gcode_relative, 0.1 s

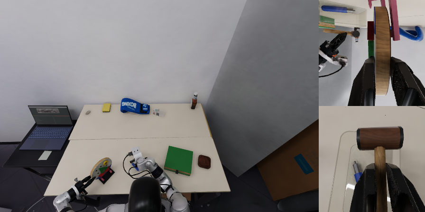R 335 103 90, 60 34 -72, 46 -88 -4, 13. L 202 356 119, 74 -59 -32, 61 79 -6, 16. Camera -62 -44 1023, 69 -2 -73, -3 -100 0

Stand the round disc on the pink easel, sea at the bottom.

T1 G91 G1 X-2.6 Y4.8 Z-3.3 A0.0 B0.4 C-0.5 S0.0
T2 G91 G1 X-0.2 Y0.5 Z-1.2 A0.0 B0.0 C0.0 S0.0
